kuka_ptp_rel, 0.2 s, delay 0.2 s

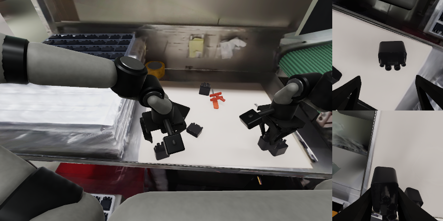R joints 39 99 66 -149 14 32 -98, 350 -257 92, -19 -4 -98, 96 19 -19, 29. L joints 42 142 81 -142 27 -5 -65, 361 65 90, 2 0 -100, -30 96 -1, 72. Torso joints 569. Base. Camera 62 59 504, 70 -1 -71, -1 -100 0

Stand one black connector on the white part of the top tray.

R: GRIP(18.6)
L: PTP_REL {A1 0.02, A2 -0.01, A3 -0.01, A4 0.00, A5 0.17, A6 0.00, A7 -0.18}
L: GRIP(72.0)
